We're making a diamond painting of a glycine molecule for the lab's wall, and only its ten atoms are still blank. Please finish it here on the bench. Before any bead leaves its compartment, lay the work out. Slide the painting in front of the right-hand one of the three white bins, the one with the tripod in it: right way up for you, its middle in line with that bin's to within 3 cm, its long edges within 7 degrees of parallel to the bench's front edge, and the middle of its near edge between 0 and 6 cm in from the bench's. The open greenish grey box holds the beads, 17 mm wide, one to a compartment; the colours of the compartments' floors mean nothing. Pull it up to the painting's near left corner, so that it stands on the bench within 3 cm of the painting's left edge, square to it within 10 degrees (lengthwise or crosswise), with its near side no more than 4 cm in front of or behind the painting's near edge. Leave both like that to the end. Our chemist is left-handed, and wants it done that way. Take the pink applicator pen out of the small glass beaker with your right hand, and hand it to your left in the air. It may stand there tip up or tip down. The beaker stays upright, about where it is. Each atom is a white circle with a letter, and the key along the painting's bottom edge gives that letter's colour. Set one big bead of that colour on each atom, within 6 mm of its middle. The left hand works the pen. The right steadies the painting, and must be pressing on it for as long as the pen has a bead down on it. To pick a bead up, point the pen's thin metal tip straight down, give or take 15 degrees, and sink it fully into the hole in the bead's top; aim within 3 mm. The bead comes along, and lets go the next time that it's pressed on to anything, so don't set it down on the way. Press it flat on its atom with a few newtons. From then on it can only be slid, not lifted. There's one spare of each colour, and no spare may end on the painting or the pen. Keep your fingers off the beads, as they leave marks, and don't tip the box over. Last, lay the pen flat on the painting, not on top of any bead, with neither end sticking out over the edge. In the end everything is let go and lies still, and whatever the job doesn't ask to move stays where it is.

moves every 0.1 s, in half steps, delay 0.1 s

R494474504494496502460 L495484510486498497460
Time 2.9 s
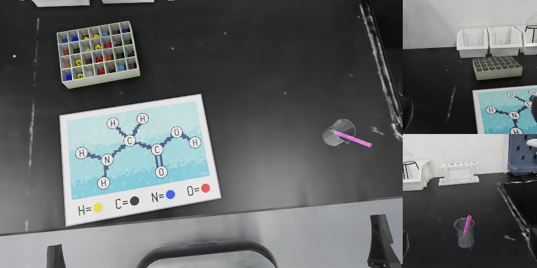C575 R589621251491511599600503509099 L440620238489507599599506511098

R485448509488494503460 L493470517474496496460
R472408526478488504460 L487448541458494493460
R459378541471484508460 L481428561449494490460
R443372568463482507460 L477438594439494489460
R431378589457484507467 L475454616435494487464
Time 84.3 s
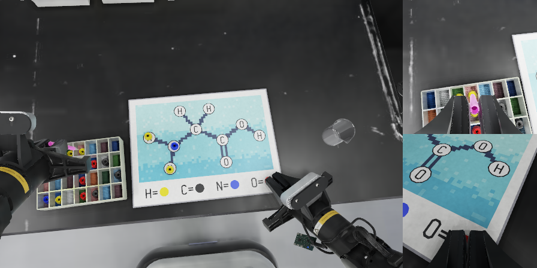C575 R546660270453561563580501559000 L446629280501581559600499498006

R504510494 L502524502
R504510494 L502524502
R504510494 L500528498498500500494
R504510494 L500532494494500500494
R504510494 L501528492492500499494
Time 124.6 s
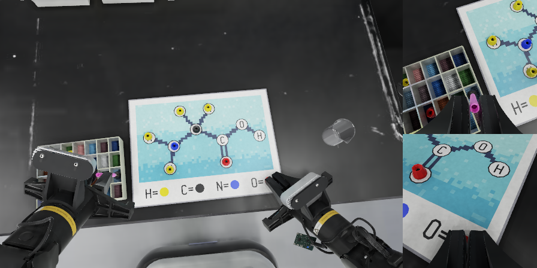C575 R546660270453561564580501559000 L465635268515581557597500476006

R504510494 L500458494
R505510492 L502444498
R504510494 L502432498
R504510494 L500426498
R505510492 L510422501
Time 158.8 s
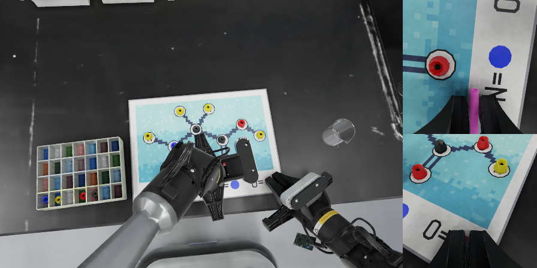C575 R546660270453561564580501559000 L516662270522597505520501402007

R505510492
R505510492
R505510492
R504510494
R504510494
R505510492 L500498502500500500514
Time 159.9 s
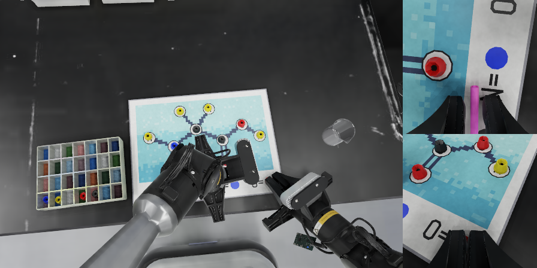C575 R546660270453561564580501559000 L516662269523597505520500402013

R505510492
R505510492
R505510492
R504510494
R504510494
R504510494 L500494502
R505510492 L500488502
R504492494 L500480500
R504476494 L500474500
R513460493 L498460500
R514442499 L496450500
R532422504506500506500 L476444496502492500500
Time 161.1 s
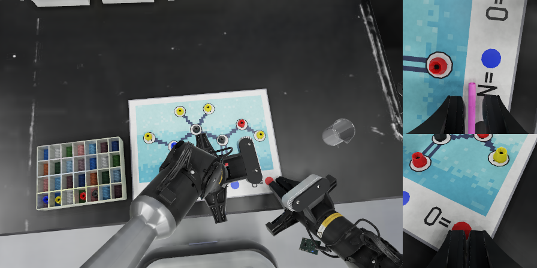C575 R548660267456567559580499560000 L517657269523597504521500402013

R547406512509500511500 L458442495502482498500
R555408512509500511500 L421454490502462496500
R539432509508500507500 L431480491500470500500
R535438509508500507500 L415492487502460500500
R523446512508500507500 L442500496504472500500
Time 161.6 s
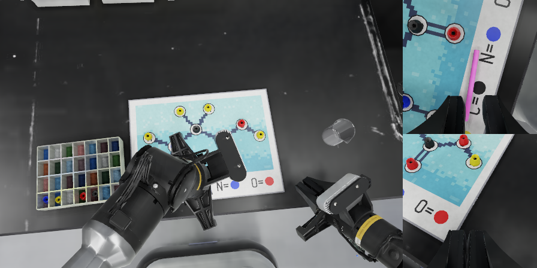C575 R559649266456568559580500560000 L507645267525596510537500407013

R525444514505502508500 L418496492504460498500
R523444512506500506500 L396490492504450496500
R515452513505502508500 L373486488504438494500
R507464513506502506500 L367484486506434494500
R501470516508504507500 L377488487506438496500
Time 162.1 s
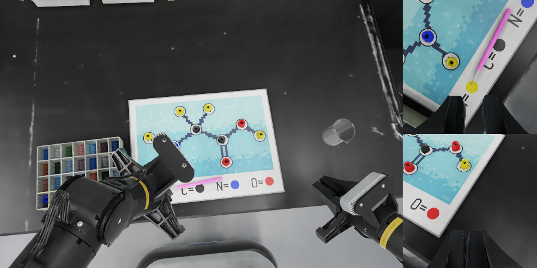C575 R564644265455567558579500561000 L488640263524595520565500424013

R501472518508506507500 L386492489504442496500
R503472518508506505500 L408498495502454498500
R503472518508506507500 L424502496500464500500
R503478516506506506500 L452512498498480502500
R501486510 L474520500498490504500
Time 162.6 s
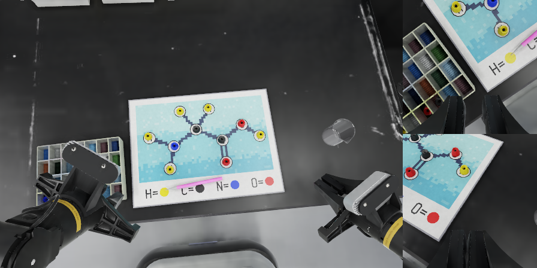C575 R564642266454565560579500561000 L469634260519593532588499452013

R500492506 L488524501496498504500
R500496502 L492524503496500506500
L494522506496500506500
L494522506
L494520506
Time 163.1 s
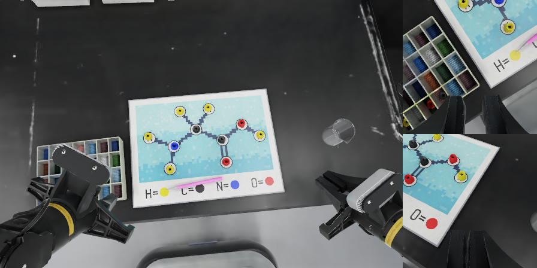C575 R564640267454564561580500560000 L467634259518593532589499455013

L496516506
L498508504
L500504504
hold
hold
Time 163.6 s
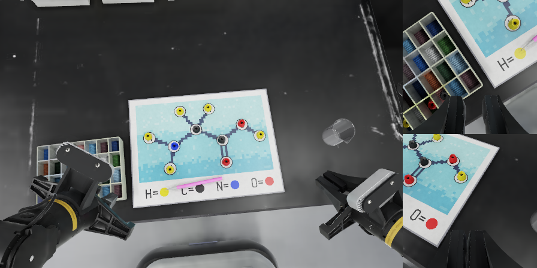C575 R564640267454564561580500560000 L466636260516594531589500455013

hold
hold
R500500500500500500540 L500498500502500500540
R500500500500500498540 L500498500502500500540
R500500500500500498540 L500498500500500500540
R500500500500500500540 L500498498500500498540
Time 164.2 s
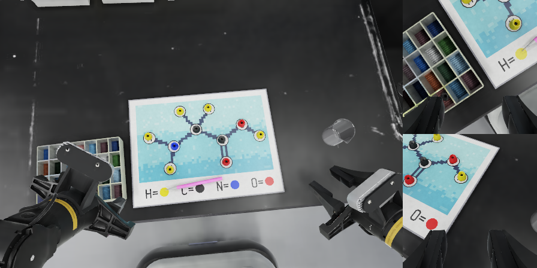C575 R564640267454564562580501560039 L466637260516594531589500455053

R500502500500498498540 L500498498500500498538
R500502500500498498536 L500498498500500500521
R500502500500500498519 L502498498500500500507
R500502500500500498506
hold
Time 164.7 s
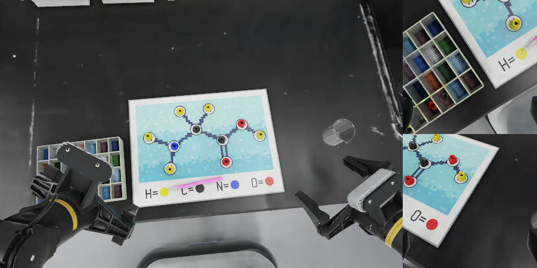C575 R564640267454564562580501559098 L466637260516594531589500455097

hold
hold
hold
hold
hold
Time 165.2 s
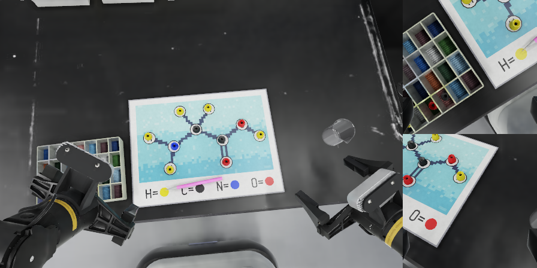C575 R564640268454564562581500559098 L466636260516594531589500455097

hold
hold
hold
hold
hold
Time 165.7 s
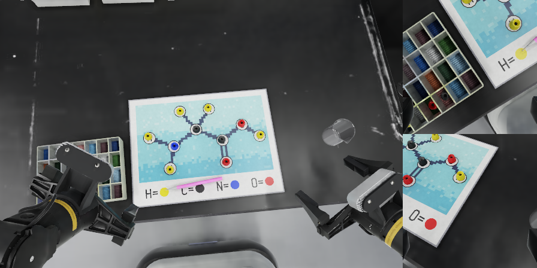C575 R564640268455564562581500559098 L466636260516594531589500455097

hold
hold
hold
hold
hold
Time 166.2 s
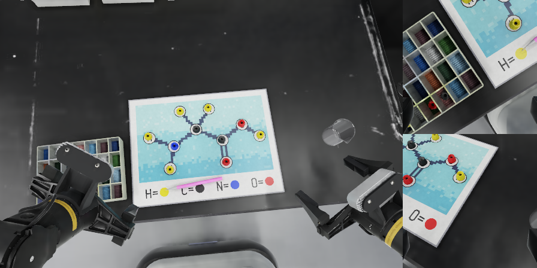C575 R564640268455564562581500559098 L466636260516594531589500455097

hold
hold
hold
hold
hold
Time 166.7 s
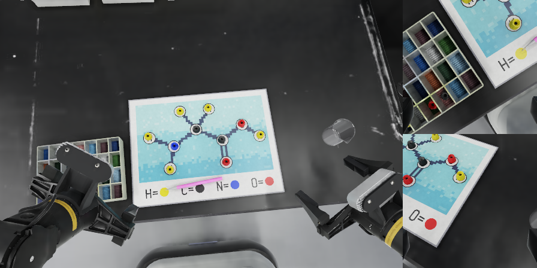C575 R564640268455564562581500559098 L466636260516594531589500455097

done
